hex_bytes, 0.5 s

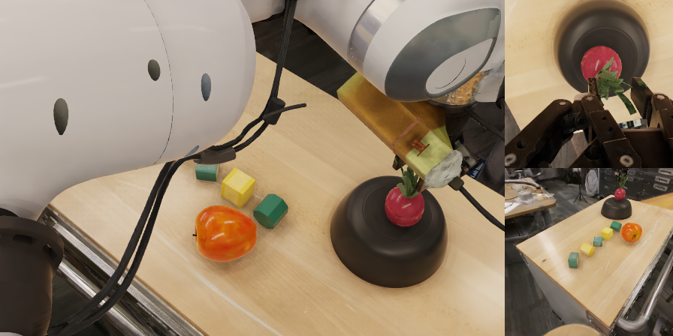R 201 624 421, 1 100 -2, -58 2 82, 37. Camera 793, 0 83 56, 100 0 0

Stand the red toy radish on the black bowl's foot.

8028017FA8098077FAFEC
